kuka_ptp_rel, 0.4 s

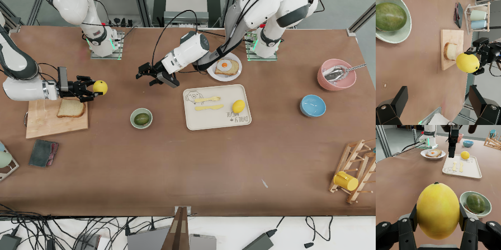R joints -92 52 79 -136 11 116 -121, 402 -415 203, -27 88 -38, 95 31 5, 61. L joints -21 43 -49 -108 -19 193 -35, 379 -199 231, 18 -82 -55, 8 -55 83, 88. Camera 884 8 1035, -33 1 -95, 0 100 1

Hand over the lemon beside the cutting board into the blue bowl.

R: PTP_REL {A1 3.79, A2 3.29, A3 -0.22, A4 -1.84, A5 3.29, A6 4.93, A7 0.24}
R: GRIP(21.3)
L: PTP_REL {A1 -6.52, A2 2.05, A3 5.04, A4 5.89, A5 -1.85, A6 -0.93, A7 -2.35}
L: GRIP(88.2)
